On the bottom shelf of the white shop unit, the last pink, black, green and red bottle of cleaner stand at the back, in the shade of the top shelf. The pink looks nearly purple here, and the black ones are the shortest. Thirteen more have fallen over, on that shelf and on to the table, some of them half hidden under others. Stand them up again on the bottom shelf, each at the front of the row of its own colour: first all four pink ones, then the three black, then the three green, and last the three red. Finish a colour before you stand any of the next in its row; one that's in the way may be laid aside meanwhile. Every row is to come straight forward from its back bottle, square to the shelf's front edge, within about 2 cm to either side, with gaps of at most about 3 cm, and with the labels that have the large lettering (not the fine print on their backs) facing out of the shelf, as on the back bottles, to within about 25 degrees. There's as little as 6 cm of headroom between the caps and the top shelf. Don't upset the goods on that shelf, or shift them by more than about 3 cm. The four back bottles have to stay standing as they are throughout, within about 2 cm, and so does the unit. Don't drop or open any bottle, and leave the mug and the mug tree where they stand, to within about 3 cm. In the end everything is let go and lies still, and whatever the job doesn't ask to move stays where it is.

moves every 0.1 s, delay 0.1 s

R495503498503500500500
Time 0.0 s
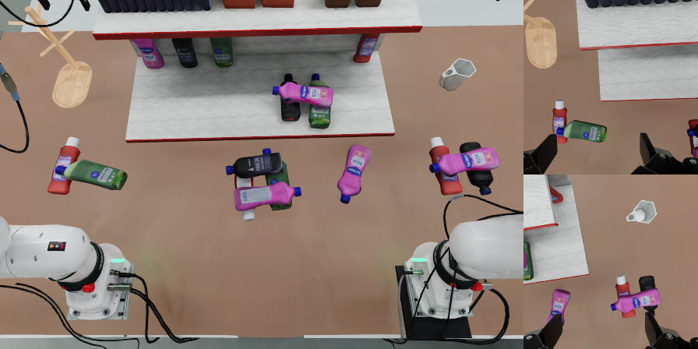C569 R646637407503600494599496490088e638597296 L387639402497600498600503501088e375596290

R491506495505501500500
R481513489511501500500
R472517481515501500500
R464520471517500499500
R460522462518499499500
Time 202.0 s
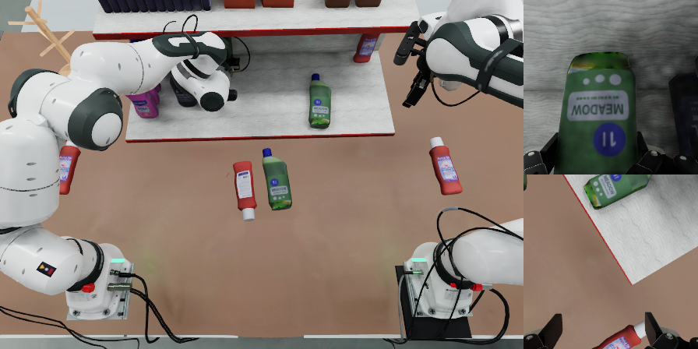C569 R604689380500600500548499588088e637593269 L461737460496547588400499496079e405634333

hold
L501501501500499500514
L501501501500499500510
L501500500500500500510
L501501500500500500506
L499505494
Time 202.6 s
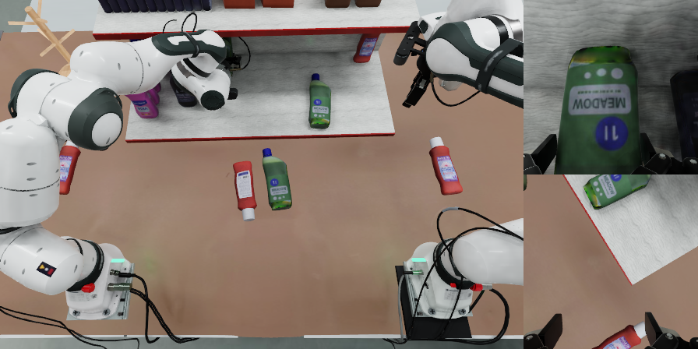C569 R604689380500600500548499588088e637593269 L461735461496547588400500495088e405634333

L497508488498500500500
L497508484497501500500
L496508480496501499500
L496501473497500499500
L495493466
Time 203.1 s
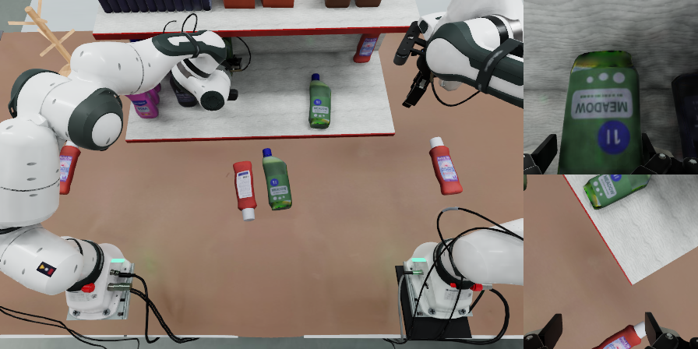C569 R604689380500600500548499588088e637593269 L462737459497548587400500497088e404633333

L495486460498505502500
L494481456498509504500
L495480454498516507500
L496482455498521509500
L495486454497523512500
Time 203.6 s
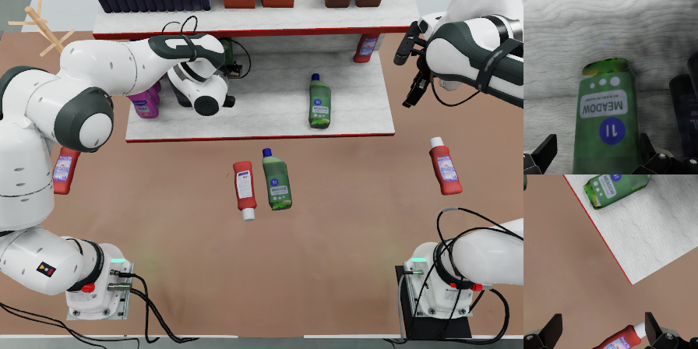C569 R604689380500600500548499588088e637593269 L463735451504550586400495507088e403627329

L493491454496523513500
L495496452494522515500
L498499450493521517500
L503500448492518518500
L506499447491516518500
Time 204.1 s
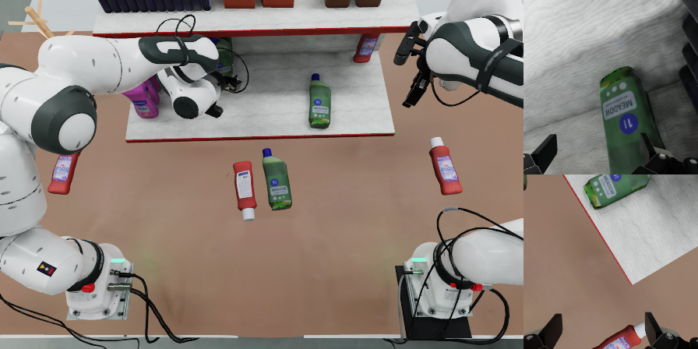C569 R604689380500600500548499588088e637593269 L466733437519558579409480536088e400620324

L508499448491510517500
L509499451491507515500
L506499454491503513500
L504500456490501512500
L501501456489498511500
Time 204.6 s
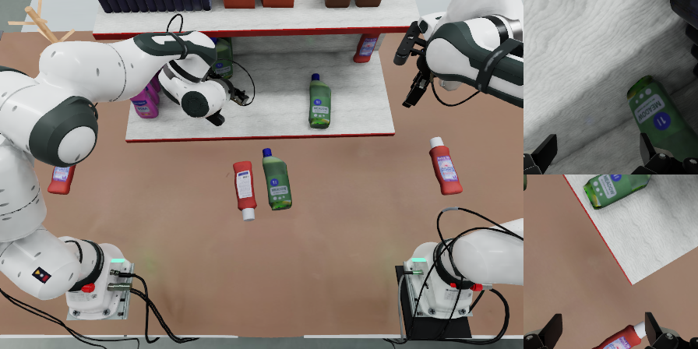C569 R604689380500600500548499588088e637593269 L475733423517570569419470550088e403616318

L499501456489496511500
L499501453487493512500
L502501448485491512500
L505501445483488512500
L506501444482486511500
